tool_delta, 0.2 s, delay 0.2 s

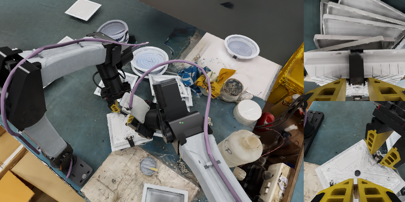R -62 523 200, -71 66 26, 35 0 94, 4. L -103 589 268, 22 87 -44, 96 -11 25, 24. Camera 689, 0 89 45, 100 0 0

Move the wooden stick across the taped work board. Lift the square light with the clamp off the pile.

R506502512500500500496 L499500498500500500476
